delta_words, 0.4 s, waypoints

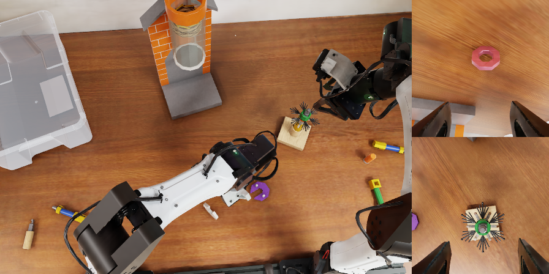R 259 659 354, -43 86 26, 52 0 85, 53. L 8 819 252, -27 87 41, -79 5 -62, 47. Camera 893, 0 93 37, 100 0 0

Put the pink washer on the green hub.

R right 0 open 1 L left 2 down 12 near 1 tipnear 1 tipleft 2 close 1
